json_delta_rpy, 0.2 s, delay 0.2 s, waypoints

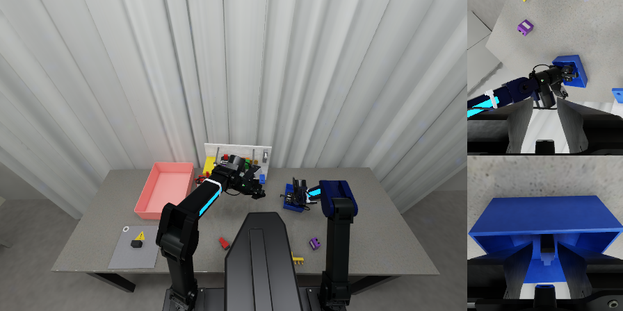R 475 -259 28, 48 -11 -87, 29 96 4, 31. L 342 -32 301, 8 -72 -69, 64 56 -52, 30. Camera -105 74 996, 70 1 -72, -1 -100 -1

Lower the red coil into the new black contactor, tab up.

{"right": {"position": {"x": -16.6, "y": 10.6, "z": 28.8}, "rotation": {"roll": -0.5, "pitch": 0.3, "yaw": -0.3}, "grip": 0.39}, "left": {"position": {"x": -3.7, "y": 17.5, "z": -26.9}, "rotation": {"roll": 4.5, "pitch": -3.2, "yaw": -6.5}, "grip": 0.37}}
